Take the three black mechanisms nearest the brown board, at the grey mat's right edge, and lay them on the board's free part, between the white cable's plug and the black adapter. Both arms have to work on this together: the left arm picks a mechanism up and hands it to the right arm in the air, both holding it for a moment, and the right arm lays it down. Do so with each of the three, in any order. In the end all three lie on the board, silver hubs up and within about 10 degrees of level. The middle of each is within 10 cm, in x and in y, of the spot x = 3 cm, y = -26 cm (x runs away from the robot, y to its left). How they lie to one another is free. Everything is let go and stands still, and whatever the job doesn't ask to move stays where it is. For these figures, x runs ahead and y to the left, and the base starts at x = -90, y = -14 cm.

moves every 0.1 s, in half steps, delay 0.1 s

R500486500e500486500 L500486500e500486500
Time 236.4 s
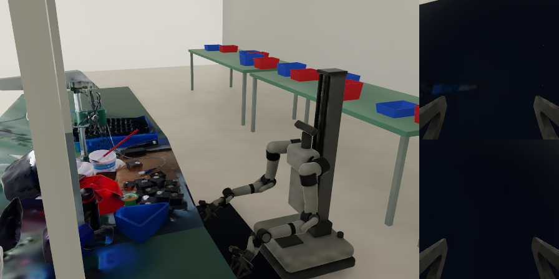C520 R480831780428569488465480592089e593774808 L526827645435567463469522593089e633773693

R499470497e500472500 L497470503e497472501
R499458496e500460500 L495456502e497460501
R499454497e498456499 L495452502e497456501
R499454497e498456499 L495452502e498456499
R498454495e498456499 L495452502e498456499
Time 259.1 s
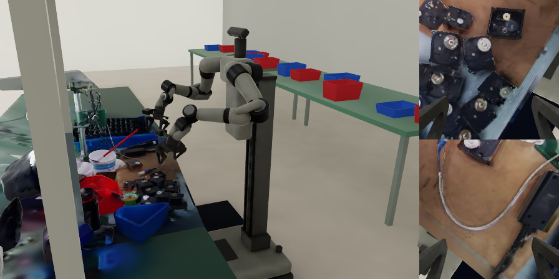C520 R420665732477591465418501557089e487623802 L448667640472592525573504568084e545601620

L485504499488536498500
L482502502487536500500
L482502502487534500500
L483502505488536498500
L484504503488536498500
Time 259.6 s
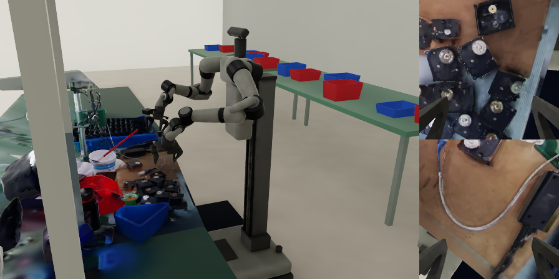C520 R420665732477591465418501557089e487623802 L444669641481596523591508540084e540598620

L484504503488536498500
L483506505488536498500
L483504505488536498493
L483504505488536498493
L484506503488536498500
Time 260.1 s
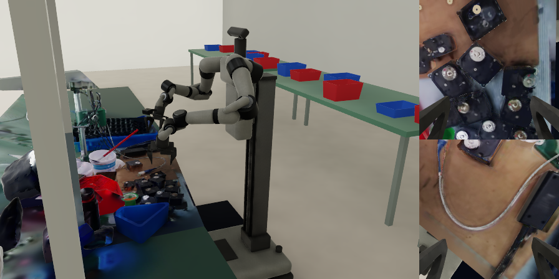C520 R420665732477591465418501557089e487623802 L441671642490598518599509507079e533599621

L484506503488536498500
L485506505486536497500
L485504505486536497500
L485504505488536498500
L484506503488534498500
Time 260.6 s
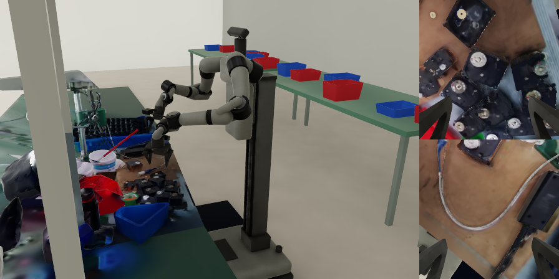C520 R420665732477591465418501557089e487623802 L437674644496599510596506474077e526600624

L484506503486534497500
L485506505486536497500
L486516503490530498500
L489528500492522497500
L496520501494512498500e479494510
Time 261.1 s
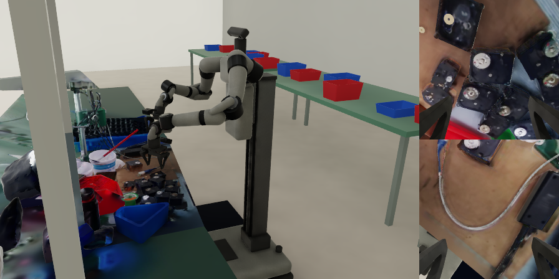C520 R420665732477591465418501557089e487623802 L434677645500600501585500447077e519601627

L499518504e487494506
L492514497
L495518492
L497516497
L498514499
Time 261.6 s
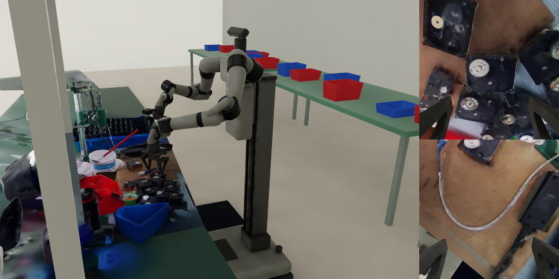C520 R420665732477591465418501557089e487623802 L433682645501600498583498444077e516602629

L499514497
L499514497
L501516498
L500510500
L499504497
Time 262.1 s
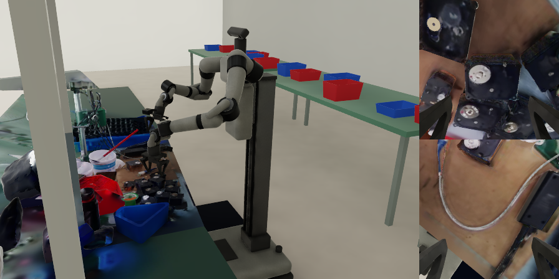C520 R420665732477591465418501557089e487623802 L433686645501600499583499444077e516603630

hold
L499498496
L499498496
L499498496
hold
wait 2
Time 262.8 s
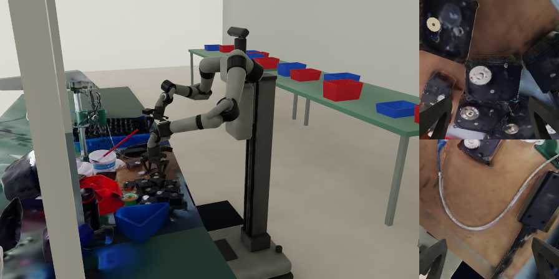C520 R420665732477591465418501557089e487623802 L433686645500600499583499444077e515604631

hold
L501510496
L503524492
L505532493
L504528501
L499518504
L499508502
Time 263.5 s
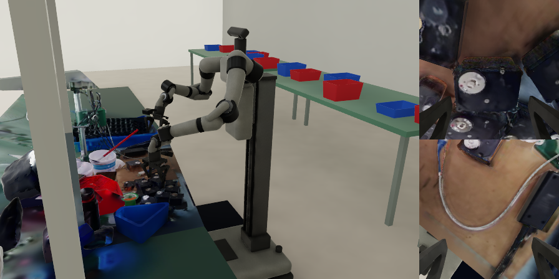C520 R420665732477591465418501557089e487623802 L434692643501600498583499444077e515606632

L499508502
L499512502
L501516503
L501516503
L502512501
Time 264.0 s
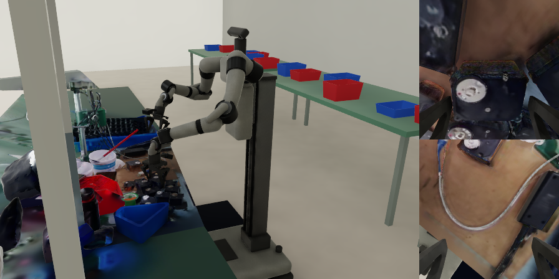C520 R420665732477591465418501557089e487623802 L433695643500600498583499444077e514607633

L501504503503500499460
L499500502503500499460
L499498502500500500460
L501500503500500500460
L500498500500500500460
